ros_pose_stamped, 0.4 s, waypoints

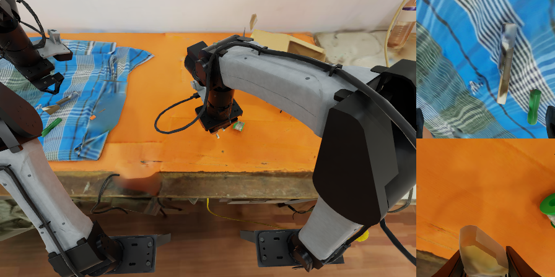R 306 -39 85, -2 -1 -100, 42 -91 0, 31. L 461 464 124, 9 31 -95, -63 -72 -30, 98. Camera 57 3 567, 41 -3 -91, -4 -100 2
right_pose: {position: {x: 0.3064, y: -0.0392, z: 0.0848}, orientation: {x: 0.976, y: 0.217, z: -0.011, w: 0.004}}
right_gripper: {position: 0.0313}
left_pose: {position: {x: 0.4611, y: 0.4644, z: 0.1241}, orientation: {x: -0.927, y: 0.337, z: 0.013, w: 0.165}}
left_gripper: {position: 0.0978}

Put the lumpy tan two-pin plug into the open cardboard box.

right_pose: {position: {x: 0.3087, y: -0.0400, z: 0.0940}, orientation: {x: 0.978, y: 0.210, z: -0.002, w: -0.001}}
right_gripper: {position: 0.0000}
left_pose: {position: {x: 0.4608, y: 0.4643, z: 0.1241}, orientation: {x: -0.927, y: 0.337, z: 0.013, w: 0.164}}
left_gripper: {position: 0.0982}
